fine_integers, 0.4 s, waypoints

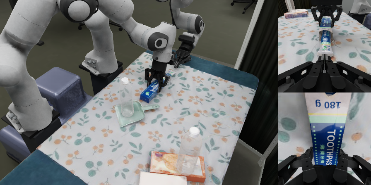R 348 222 29, 0 -34 -94, 100 -1 0, 51. L 352 474 29, 2 -91 -41, -100 -2 -1, 1. Camera 783 -574 806, -41 62 -67, 83 55 0
34782,22230,2871,20444,20207,-3513,5086,35242,47380,2930,15239,-15076,9962,146

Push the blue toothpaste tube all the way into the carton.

34771,22209,2822,20479,20188,-3508,5128,35073,42636,2139,14779,-14902,10013,40
